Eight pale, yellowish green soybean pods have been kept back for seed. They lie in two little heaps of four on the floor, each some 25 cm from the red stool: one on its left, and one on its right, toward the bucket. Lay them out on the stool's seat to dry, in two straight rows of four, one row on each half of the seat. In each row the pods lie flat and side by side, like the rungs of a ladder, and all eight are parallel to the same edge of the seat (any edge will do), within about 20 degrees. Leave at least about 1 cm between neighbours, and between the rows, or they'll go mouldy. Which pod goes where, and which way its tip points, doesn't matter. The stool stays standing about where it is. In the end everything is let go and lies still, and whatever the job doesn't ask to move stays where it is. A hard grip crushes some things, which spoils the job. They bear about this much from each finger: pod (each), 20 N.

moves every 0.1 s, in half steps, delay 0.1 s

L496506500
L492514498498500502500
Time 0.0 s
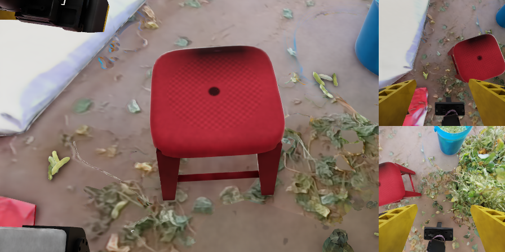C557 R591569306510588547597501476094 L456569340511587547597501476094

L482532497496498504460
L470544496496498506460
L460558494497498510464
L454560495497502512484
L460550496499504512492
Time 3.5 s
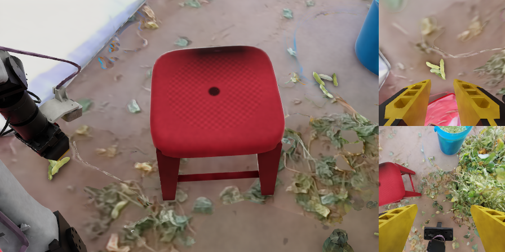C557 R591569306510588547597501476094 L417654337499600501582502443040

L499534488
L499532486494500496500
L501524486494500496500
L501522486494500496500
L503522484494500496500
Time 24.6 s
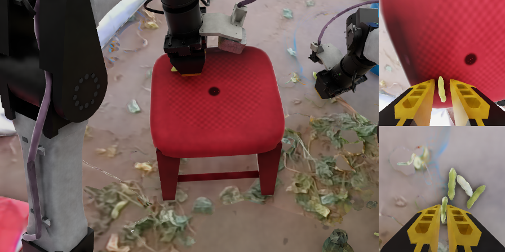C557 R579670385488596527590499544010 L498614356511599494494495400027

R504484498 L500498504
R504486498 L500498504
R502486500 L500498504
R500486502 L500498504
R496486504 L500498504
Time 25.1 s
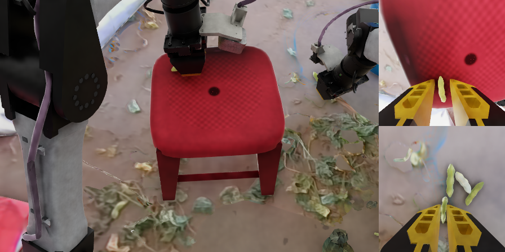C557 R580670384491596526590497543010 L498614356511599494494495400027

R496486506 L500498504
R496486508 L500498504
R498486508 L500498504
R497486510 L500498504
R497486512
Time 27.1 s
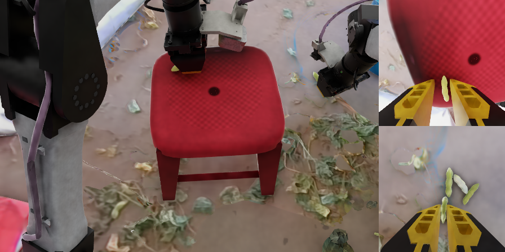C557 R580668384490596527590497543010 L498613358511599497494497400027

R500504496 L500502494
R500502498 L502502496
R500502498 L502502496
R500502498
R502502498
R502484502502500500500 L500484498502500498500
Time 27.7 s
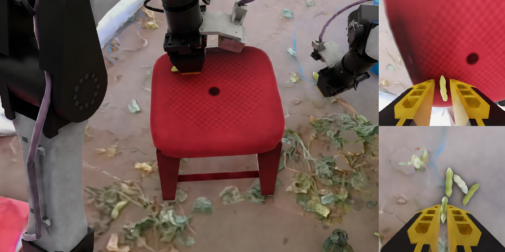C557 R580668384490596527590497543010 L498613357511599496494496400027

R502468506 L500468498
R500454504 L484452497504492498500
R500442504 L470440496504486498500
R500430500504498500500 L439450490502474500500
R500422498504496500500 L419450485502464502500
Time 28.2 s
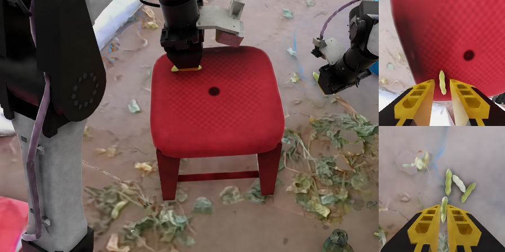C557 R580665384490596527590497543010 L496610357511599495497495400027

R500434496 L431454484506468500500
R495432486500492500500 L429470478504464502512
R493430476496488500500 L425486479502460504512
R495446476494490500500 L441492486502468504507
R488434471496486500500 L440492496506464504500
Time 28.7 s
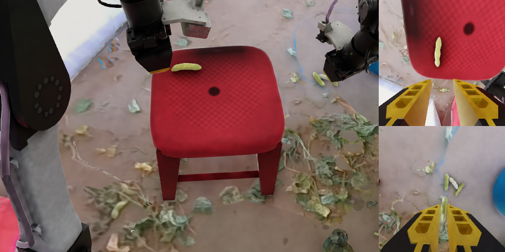C557 R580652384490595528589496546010 L481607353511599494519492402038

R484424465496484500500 L440494498510462503500
R484434467496486500500 L448494495510466503500
R478432459496482502500 L440492498510462505500
R471440450494480502500 L438494502510460505500
R471462450490482503500 L446498499510466505500
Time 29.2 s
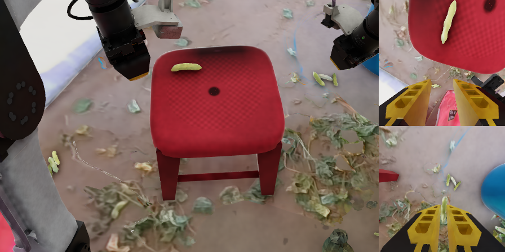C557 R578638380488595529585495553010 L471608351511599495539491409039

R463458448490478503500 L442500500510462507500
R453454447492474500500 L440502500510460507500
R455466449492476502500 L448498501510466507500
R449460445492474502500 L442502500508462508500
R447456445494470502500 L440504500509460509500
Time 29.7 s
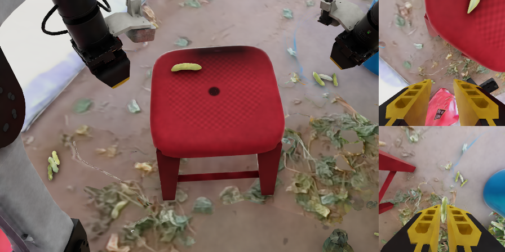C557 R573628372485596525578496563010 L460611350511599496559490420039

R457468449492476502500 L450502499508466508500
R449466445492472502500 L444504499509464509500
R444464441492470502500 L442506500511460509500
R453476447492474502500 L450504499509466509500
R444472443492470502500 L444506499509462509500
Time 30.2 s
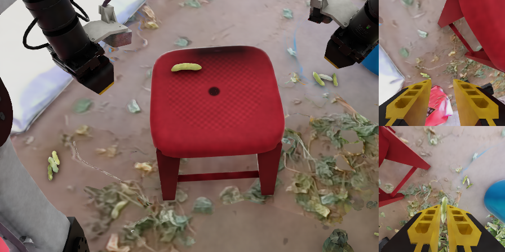C557 R565620365481596522567497574010 L451614348510599496576490436039

R442470439492468502500 L442510500509458509500
R453482449492474502500 L450508499509466509500
R446478443492470502500 L444510499509462511500
R442476441492468502500 L442512500509458511500
R434474432490462503500 L430522496509450511500
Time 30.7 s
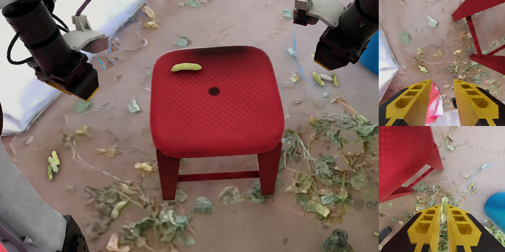C557 R556613358477596518554497584010 L442619346509600497588490454039

R426472428490460505500 L424526495507446512500
R423472426490460505500 L424530497507446514500
R427476426490460505500 L426532500507446514500
R427480426490460503500 L426542500505446514500
R427484426490460503500 L424550499505446514500
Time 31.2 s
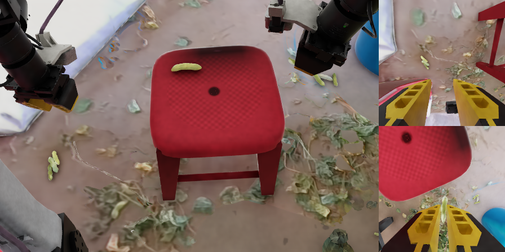C557 R542606348473595512533497594010 L429625344507600499599492486039

R428488428490462503500 L426564498501448514500
R430490430490462503500 L428572496501448512500
R451496445490472503500 L444554503501462512500
R461500452490478501500 L450558503503464512500
R465502456490480501500 L450564505503464514500
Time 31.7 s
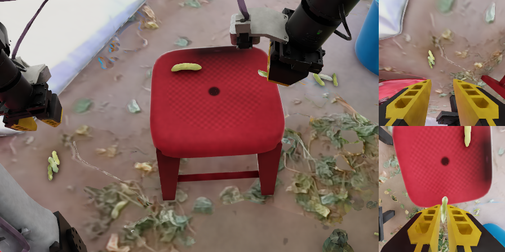C557 R529602339470595506511498599010 L419636342506600499599494515039

R465504456490482501500 L452574499501464512500
R463504456490482501500 L456582501501466512500
R467506458490486501500 L462576504503472514500
R476508463492488500500 L466568508505476514500
R484508469492492500500 L470546508505482514500
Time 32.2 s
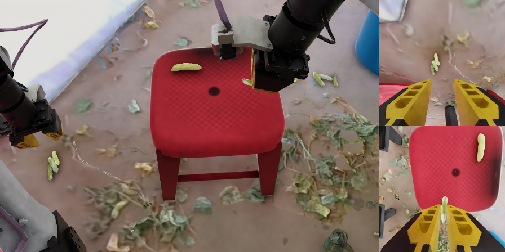C557 R522601335469595502502499600010 L414651340506600498594496533039

R486510475492492500500 L472538508505488512500
R487510479494494500500 L476534505503492512500
R487512479494494500500 L480536503501494510500
R487514481494494500500 L484536497501496510500
R489510485494496500500 L484524497501496510500
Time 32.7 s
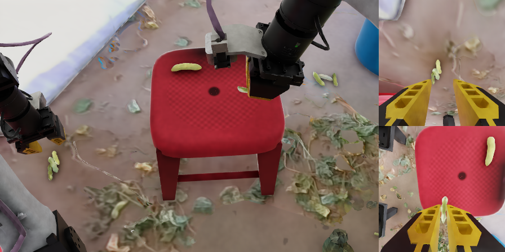C557 R521603332470595499499500600010 L412658342504600499592496538039

R491510487496496500500 L484520497501496510500
R493512486496496500500 L484520499501496510500
R493514486494496500500 L484524497498496508500
R493512486496496500500 L486520493498496508500
R493512488 L486518493498496508500
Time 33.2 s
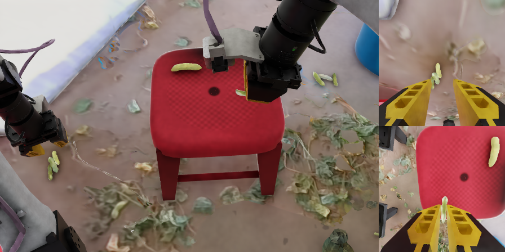C557 R520603332470595499498501600009 L412661342504600500592496538039

R493514488 L486516495499496510500
R495510488 L488514495498498508500
R495508488 L488512495498498508500
R495506488 L490508493498498508500
R495506488 L488506493498498508500
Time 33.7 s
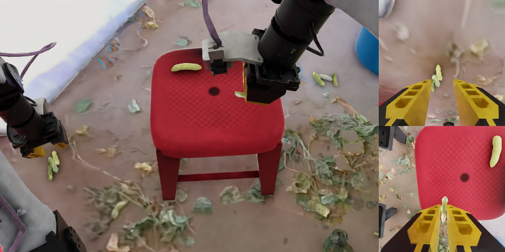C557 R520605332470595499498501600009 L412663342504600501592496538039

R495506486 L490506493498498508500
R495504488 L488506495498498508500
R498502492 L490504495498498506500
R498500496 L492502496498498506500
L494502498
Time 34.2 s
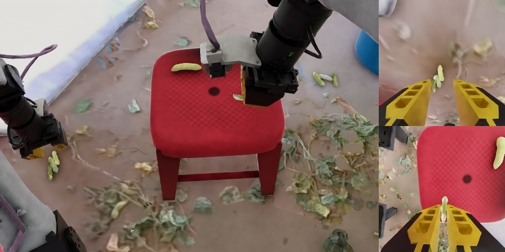C557 R519605331470595498497501600009 L411663341501600500592499539039

hold
hold
hold
hold
hold
R500504498496500500500 L500504504502500500489
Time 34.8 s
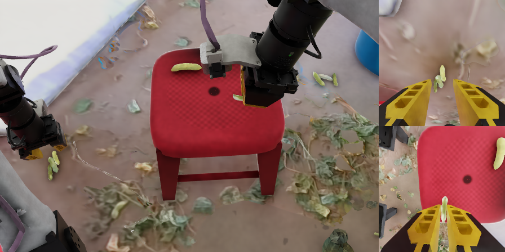C557 R519605331469595498496501600009 L410664341499600500592501539039

R498506496496498502500 L498508508504500500489
R496510496494498502500 L497512512504500500493
R498512496494498500500 L497510510
R498516496492496500500 L499512510
R498520496492496500500 L497510512506500500500
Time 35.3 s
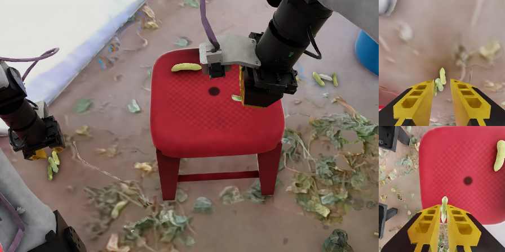C557 R518605330468595497495502600009 L410666341499600500592501539028

R498522496492496500500 L497510514
R498528498490494499500 L497510512
R498534498488494499500 L498510508
R498536500488496497500 L500512506
R498538500488498497500 L500512504
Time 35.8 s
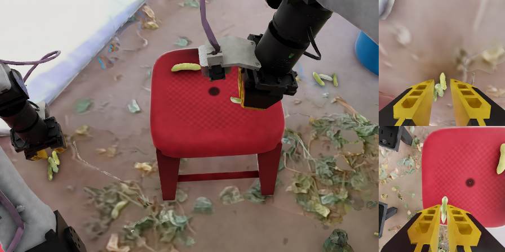C557 R518606329467594495492503600009 L409668343499600501592501539028

R500538502488498497500 L500512504
R500536502488498497500 L502512502
R500534502488500497500 L502508502
R500532502490500497500 L502506502
R500526502492500496500
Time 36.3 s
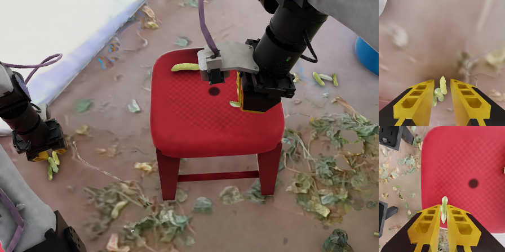C557 R518608329468594492491505599009 L409670343498600501592501539028

R502524502492500496500
R500524502492500496500
R500524502492500496500
R500520502494500496500
R500510502
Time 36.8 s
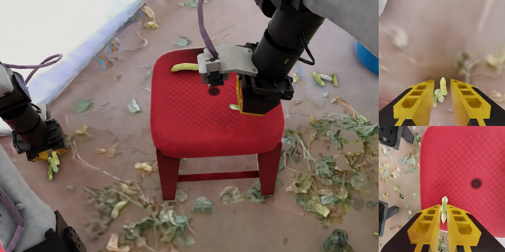C557 R518610329469594489491508599009 L409670343498600502592501540028

hold
R500496502
R500496502
hold
hold
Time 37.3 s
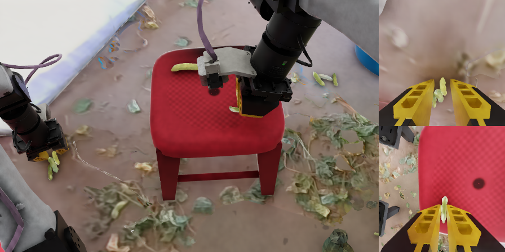C557 R518611329469594488491509599009 L409670343499600502592500540028

hold
hold
R502500500500500500519 L500500500498500500480
R502498502500500500519 L500500500498500500480
R502498502500500500513 L500498500498500500489
hold
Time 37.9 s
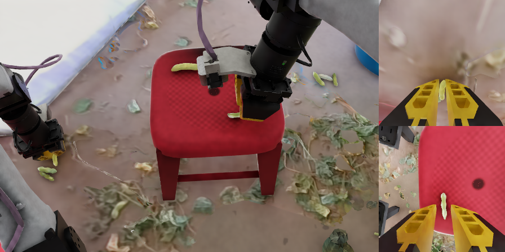C557 R517611330469594489491509599026 L409671343500600502592500540011

hold
R502504500
R502504500
L498498502
L498498504
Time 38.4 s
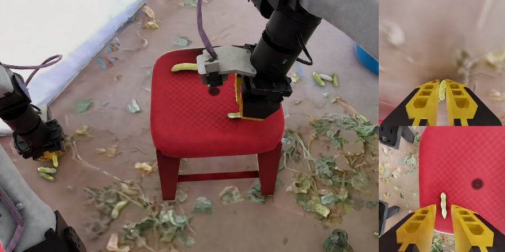C557 R517611330469594489491509599026 L410670343500600501592499540010

L498498504
hold
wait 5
R500490498502502500500 L498484502502500502500
R502476498504502502500 L496466506504500504500
R508462502 L496442506504502504500
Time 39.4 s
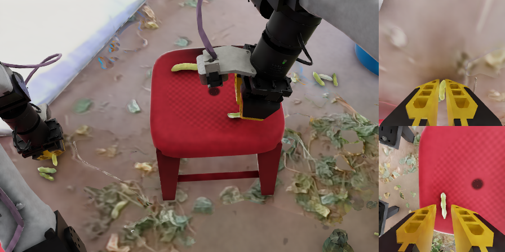C557 R517611330469594489491509599026 L409670343500600501592500540010

R512450503504506502500 L496418508506504504500
R521448513506510502500 L501396512506510504500
R533456518504516502500 L509388509506516504500
R539466518502518500500 L516398501502520502500
R543474521502522500513 L530404492500526500500
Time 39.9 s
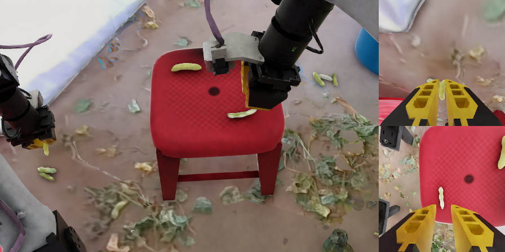C557 R521605332468594492495507600026 L409657344498600503593500537010

R544480525502526500513 L537408486498530500500
R546488527502528500508 L543404485500534500500
R533488522502522500500 L531424490500526500500
R534492528504524500500 L536426492502530500500
R538494536506526500500 L543428489500534500500
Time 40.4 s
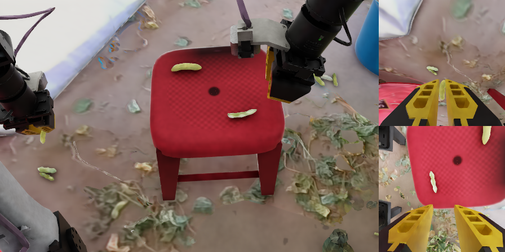C557 R529604336467594495508508599037 L415642343499600502597501523010

R540496540506528500500 L549428487500536500500
R549502549508532500500 L558420491504540500500
R553508555508534498500 L559420488504544500500
R543506547508530498500 L549434487502536500500
R545510551508532500500 L553436487502540500500
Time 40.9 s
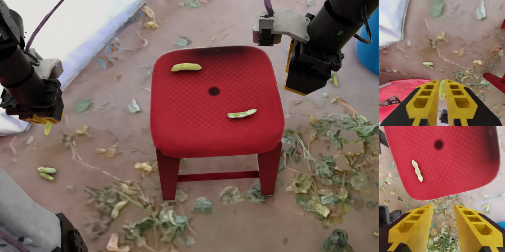C557 R538606341468595501524507597037 L426631342499600501600501501010

R550510557510536499500 L557436485502544500500
R539508548510528499500 L545448487502536500500
R547514553510532499500 L551444489504540500500
R550518557510534499500 L555444487504542498500
R558528567508540500500 L565438486504548498500
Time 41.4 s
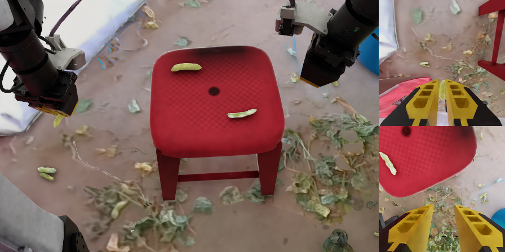C557 R547609348469595509540505592037 L435623340500600500597500477010

R564534570508544500500 L571436486504554498500
R548522557508534500500 L547450487504538498500
R546516561512532499500 L545456483504538498500
R546514567516534501500 L549456483504540498500
R538508560514528501500 L543460487504534498500
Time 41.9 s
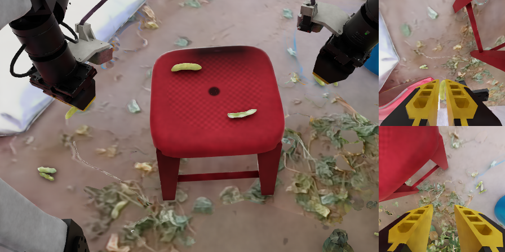C557 R558617356472595514558505581037 L446615338500600499588500453010

R542518566514530501500 L549456489506538498500
R550522571514534499500 L549458487506538498500
R544514567516530499500 L543462487506534498500
R546520571516532499500 L549460487506538498500
R547524575516532501500 L551458487504538496500
